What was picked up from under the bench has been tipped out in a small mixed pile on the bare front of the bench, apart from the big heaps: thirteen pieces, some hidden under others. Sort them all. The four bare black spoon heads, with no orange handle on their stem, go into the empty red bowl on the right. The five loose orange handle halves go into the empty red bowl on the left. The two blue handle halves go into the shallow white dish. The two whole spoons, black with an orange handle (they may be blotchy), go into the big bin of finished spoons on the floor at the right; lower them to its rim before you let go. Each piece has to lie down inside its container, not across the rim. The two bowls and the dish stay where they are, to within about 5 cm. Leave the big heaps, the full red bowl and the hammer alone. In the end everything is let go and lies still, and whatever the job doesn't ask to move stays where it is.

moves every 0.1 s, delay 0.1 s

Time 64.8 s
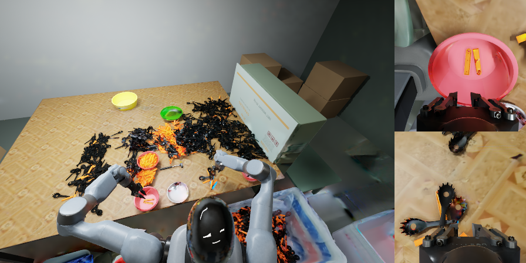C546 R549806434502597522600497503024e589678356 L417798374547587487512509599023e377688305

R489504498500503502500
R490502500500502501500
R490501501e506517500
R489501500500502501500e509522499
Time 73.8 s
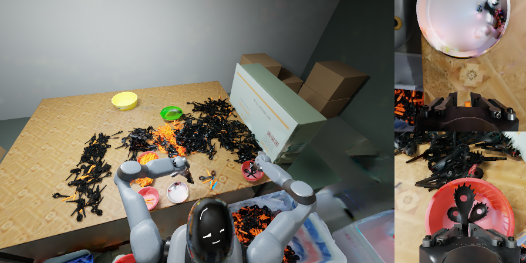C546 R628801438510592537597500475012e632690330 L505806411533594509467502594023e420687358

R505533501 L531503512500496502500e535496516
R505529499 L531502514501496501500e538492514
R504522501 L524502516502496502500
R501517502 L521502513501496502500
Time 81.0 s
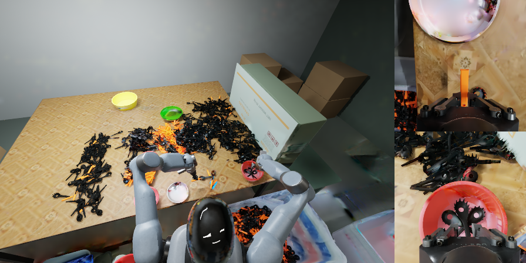C546 R630798438510592537597500475023e624675336 L507804413526596509473499596012e437671361

R491501499500503501500e495497504 L468494487500508500490e483483489
R481502499499506502500e494498505 L468494486499507501490e484484489
R476503498498506501500 L468493487500507502490
R471504497498508503500 L468493487500507501490
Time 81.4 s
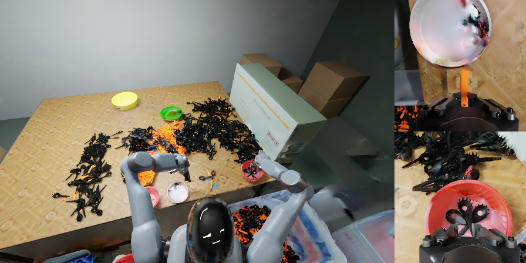C546 R624798438511593536595501467023e622675337 L493801408526596506483498599012e430665356

R467506495497510504500 L468494485500508500490
R465506496497510503500e503518502 L468494487500507501490
R465506497497510503500e506524501 L469494486499507501490
R463507496497511505500 L469493487500508501490
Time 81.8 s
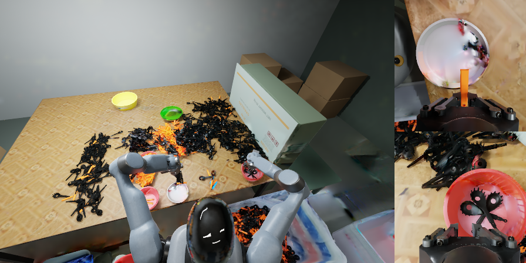C546 R610800436512595530587504451023e621681340 L478798401525597503496498600012e421660350

R465506497497510504500 L467494488500507501490
R464505498498509503500e504533501 L468495487499507501490
R465506496498510504500 L468496487500507501490
R466507495497511505500 L468496488500507501490
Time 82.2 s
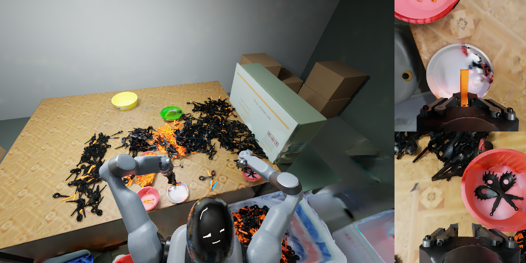C546 R596801435512596525578506438023e620692341 L464796396524597500507499600012e414657344

R465505497497511504500e494533505 L468497486499507500490
R464505497498511504500 L467498488500507500490e480499484
R466506497498510504500 L466499488500507501490
R466505497497510504500e487526507 L468498487500507501490
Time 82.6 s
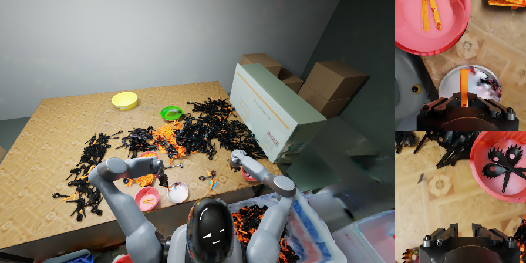C546 R582803434511597520567508426023e617702344 L450795391523597497518499598012e407655337

R466505497497511504500e485527508 L468498488500507501490
R466506497497511504500 L468499487500507501490
R467506497497511504500 L467500488500507501490
R468504497498511504500e482524506 L467500488500507501490
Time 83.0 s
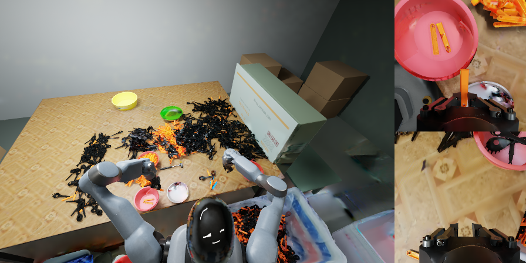C546 R570804433508598515555508417023e611710347 L439795385521598495527499596012e403655332

R468504497498510504500e481527505 L467500489500507501490
R465506496497511504500 L470510491500507501490
R465506496497512504500 L473520492500507501490
R468504497497510504500e476522505 L476523492500507501490e490516501
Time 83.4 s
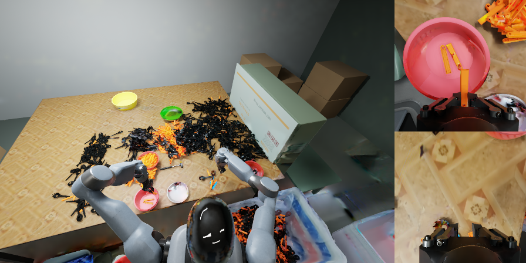C546 R555806432505599511540508409023e602718350 L427799381519598493538500593012e399657329

R471505497497510503500e476525503 L486528496500503501490e494519507
R469506496497510504500 L496530501
R474505496497508503500 L499527501
R481503498498507502500 L498522501
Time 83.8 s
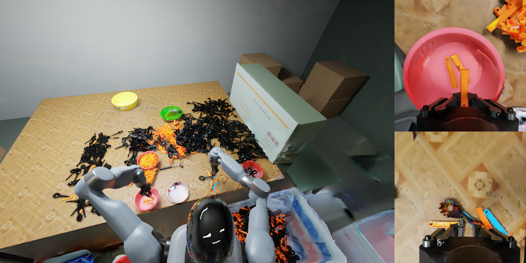C546 R543807431502600508527507404023e594724351 L423810379519598492540500592012e397663332

R491503498499504501500e490512499 L499512502
R492502497499503501500e491513498 L499510502
R489503496498504502500 L500510503e508503511
R488502498498503502500 L499511501e509503511
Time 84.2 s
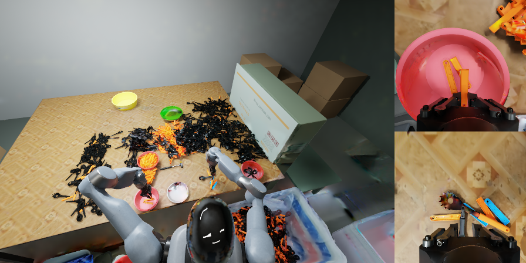C546 R539808430501600506521506402023e590727352 L423815379519598492540500592012e398667335

R492502499 L498509501
R495502498499503501500 L498508501
R494501498499503501500 L500508501
R493501498 L501507502
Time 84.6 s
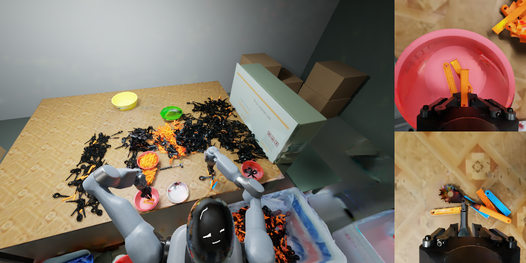C546 R536808430500600505518505402023e587727352 L423819379519598492540500592012e400668337

R493502498499502500500 L500507502
R496501498 L500505502
L500502502e506499505
L500500502e506498505
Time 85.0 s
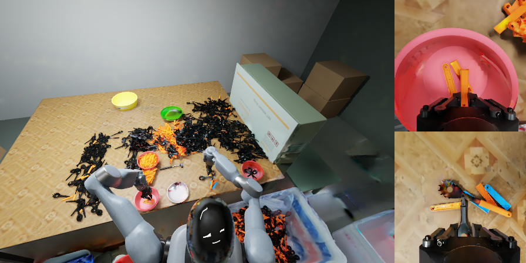C546 R534808430500600505516505401023e585727353 L423821379519598492540500592012e401669339

hold
hold
L501500502
L500500502
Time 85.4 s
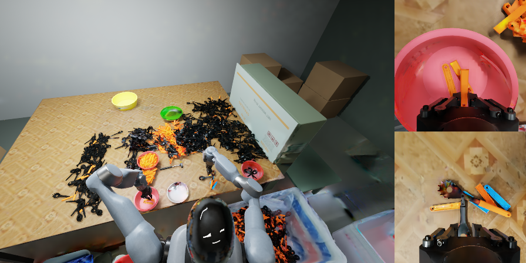C546 R534808430500600505516505401023e585727353 L423821379518598492540500592012e402669340

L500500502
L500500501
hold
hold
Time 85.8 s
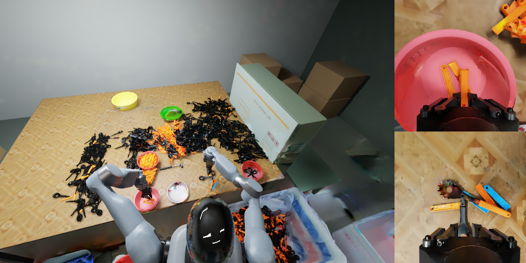C546 R534808430500600504516504401023e585728352 L423821380518598492540500592012e402669340

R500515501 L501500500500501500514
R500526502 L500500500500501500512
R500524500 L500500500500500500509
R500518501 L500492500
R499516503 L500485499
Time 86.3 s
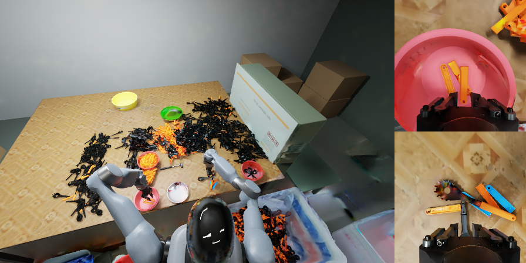C546 R535817430500600504515504401023e582731352 L423820380518598492541500591022e402668339

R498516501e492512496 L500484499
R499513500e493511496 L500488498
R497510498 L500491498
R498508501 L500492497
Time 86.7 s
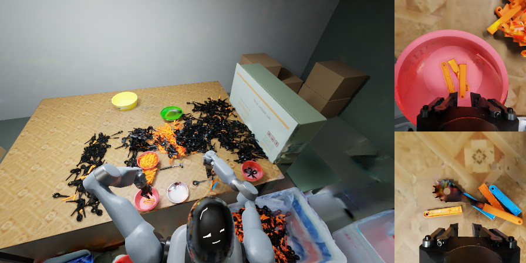C546 R535822430500600504515504401023e580734351 L423814380518598492541499591022e401665337

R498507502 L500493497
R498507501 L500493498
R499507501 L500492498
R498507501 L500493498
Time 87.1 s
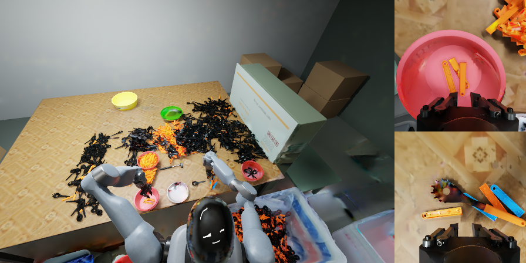C546 R535826431500600504515504401023e579735351 L423811380518598493541499591022e401663335

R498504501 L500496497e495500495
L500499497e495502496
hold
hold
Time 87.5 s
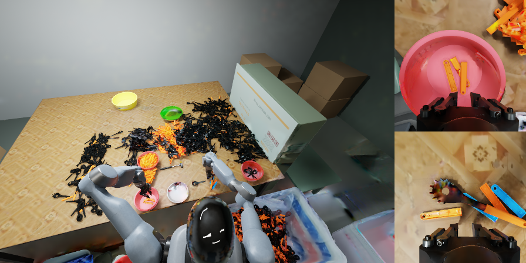C546 R534826431500600504516504401023e578735350 L423810380519598492540499592022e400663334

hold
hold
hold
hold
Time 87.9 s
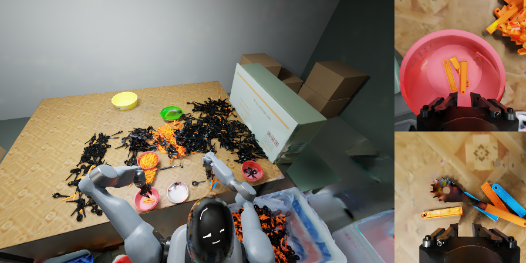C546 R534826431500600504516504401023e578735351 L423811380518598492541500591022e400663334

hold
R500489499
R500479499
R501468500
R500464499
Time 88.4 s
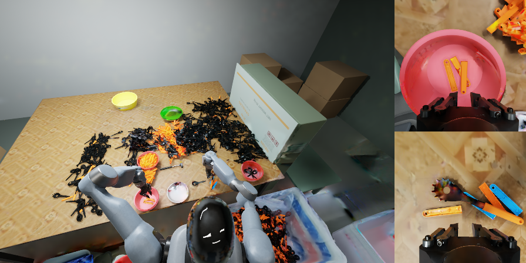C546 R534818430500600504516504401023e581732351 L423811380518598492541500591022e400663334

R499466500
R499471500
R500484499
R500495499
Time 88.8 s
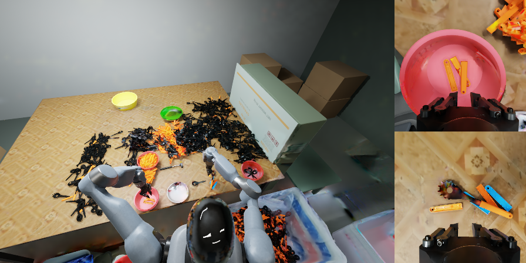C546 R534808430500600505516505401023e584729352 L423811380518598492541500591022e400663334

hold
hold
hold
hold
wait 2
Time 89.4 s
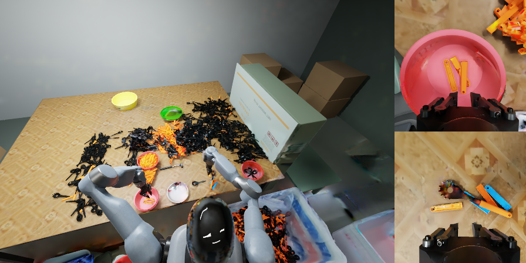C546 R534808430500600504516504401023e584729352 L423811380518598492541500591022e400663334

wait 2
R493500495499498502500
R485500489498496504500
R481500487497495505500
R483499488497496505500
R485499491498496504500
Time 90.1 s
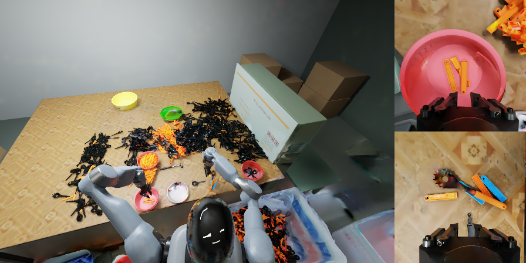C546 R528809425494600500521501402023e585731351 L423811380518598492541500591022e400663334

R487500492499496503500
R492500495
R494499496499498502500
R493499497499498502500
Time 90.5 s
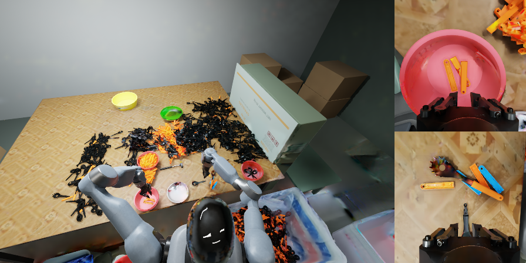C546 R525809422490600498524501403023e585732351 L423811380518598492541500591022e400663334

R493500496499498502500
R493500495499497503500
R493500496499497503500
R494500497499498502500
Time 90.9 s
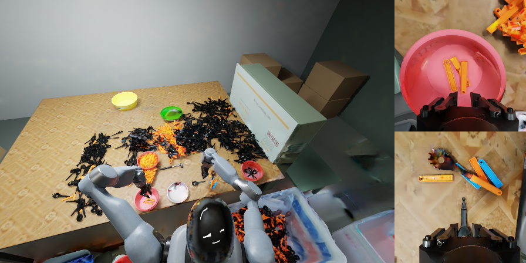C546 R522809421487599496528500404023e584732351 L423811380518598492541500591022e400663334

R496500498
R498500499
hold
hold
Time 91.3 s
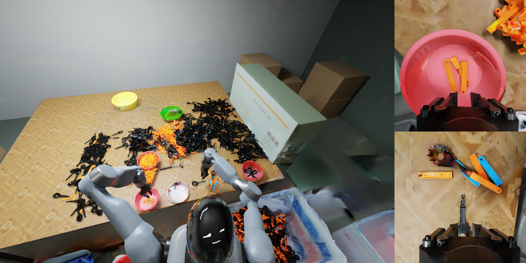C546 R521809420486599496528500404023e584733350 L423811380518598492541500591022e400663334

R496514501
R494526501
R496525499
R499521500
R498518502
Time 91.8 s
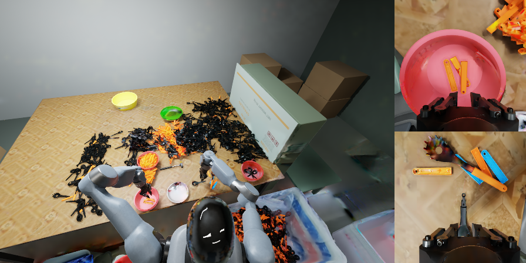C546 R519817420486599496528500404023e581736350 L423811380518598492541500591022e400663334

R498517499
R499514499
R500511501e493508497
R500509501e492507497
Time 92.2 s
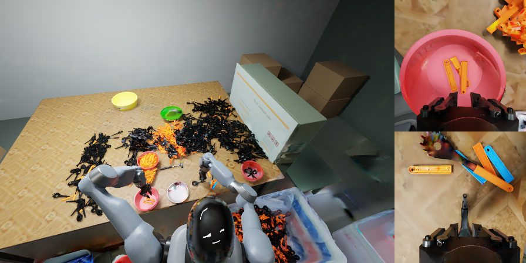C546 R519823420487599496529500404023e579738349 L423811380518598492541500591022e400663334

R498508499
R499507500
R499507501
R499508501
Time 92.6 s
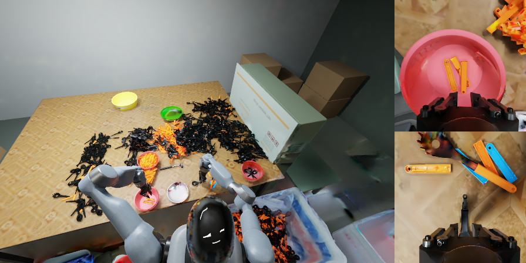C546 R518826420486599495528499404023e577740348 L423811380518598492541500591022e400663334

R500505500
R500502500
hold
hold
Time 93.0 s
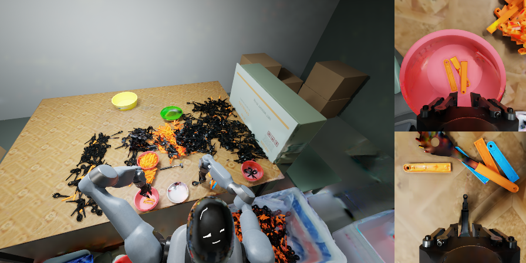C546 R518827420486599495528499404023e576740348 L423811380518598492541500591022e400663334

hold
R501501501500500500477
R501501501500500500477
R500500501500500500486
R500500501500500500489
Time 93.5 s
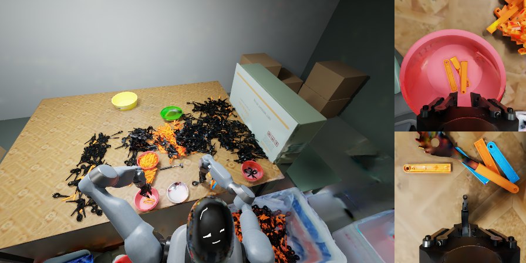C546 R518827420486599495528499404012e577740348 L423811380518598492541500591022e400663334

R500500500500500500489
R500500500500500500489
R500492500
R500483500
R502469502
R503460503
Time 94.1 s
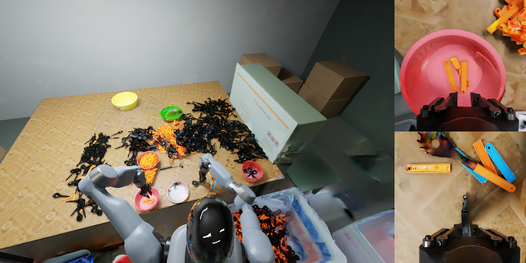C546 R519822419487599495528499404012e578738349 L423811380518598492541500591022e400663334

R504460504
R504465503
R503480501
R503493501
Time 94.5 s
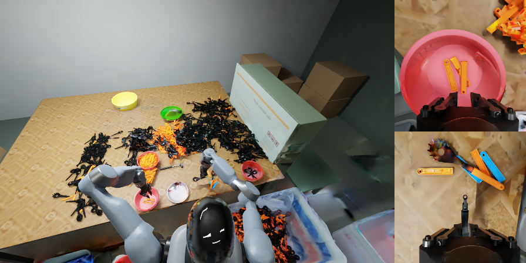C546 R520808421486599496528500404012e582733351 L423811380518598492541500591022e400663334

hold
hold
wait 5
R514497502 L501490500
R527494504501501499490 L501479501
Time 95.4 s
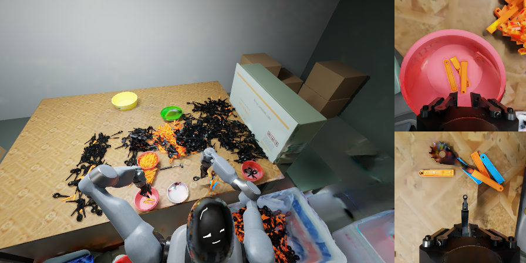C546 R521809420486599495529499404012e585732350 L423809379518598492541500591022e400661333

R537492508503502498490 L506475504
R534491506503502499490 L510476504
R530492505 L510478504
R531492506502501499490 L515484507500496499500e497497494
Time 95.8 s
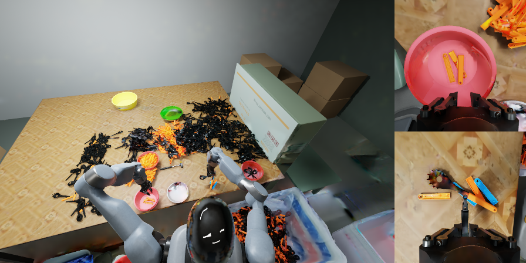C546 R536806423487599498525501403012e594730348 L426799381518598492541500591022e400657330

R533491507503501499490 L520490510500491499500e497501498
R532491506503501499490 L522492510500490498500
R532491506503502499490 L522497509500490499500
R532491507503502499490 L524501510500488499500
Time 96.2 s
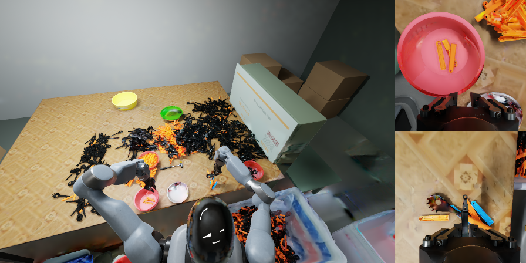C546 R550804424489599501523504403012e602729346 L434796386521598495526499596022e400656330

R531491507503501499490 L524503510500488498500
R531491508503501499490 L523503510500488499500
R532491508503502500490 L523504511500488499500
R532491508503502500490 L523503510501489498500
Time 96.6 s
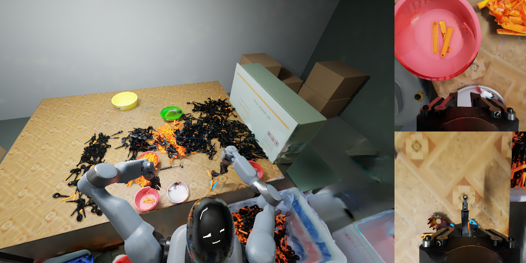C546 R563801427490599504521506402012e609727342 L444797391524597499508499600022e402658333

R533492507502502499490 L522504510501489499500
R533491507503502499490 L524504510500488499500
R533492507503502499490e509502492 L524503510500489498500
R533493507502502499490e508503493 L522504510500488498500
